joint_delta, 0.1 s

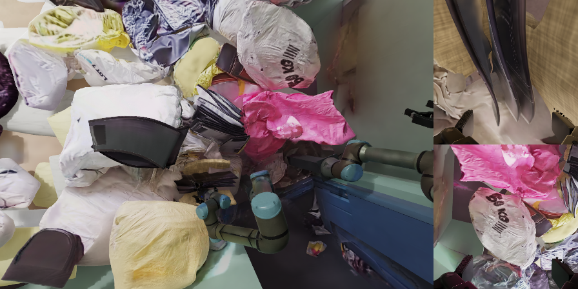R joints -42 -78 -43 -130 68 46, 369 -215 846, 47 -1 -88, 2 100 0, 88. L joints -2 -105 -126 -185 -77 189, 207 693 131, 23 54 -81, -96 27 -9, 87. Camera 532 554 1496, -7 -8 -99, -34 -94 10

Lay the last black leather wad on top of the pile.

L523537465463543518501
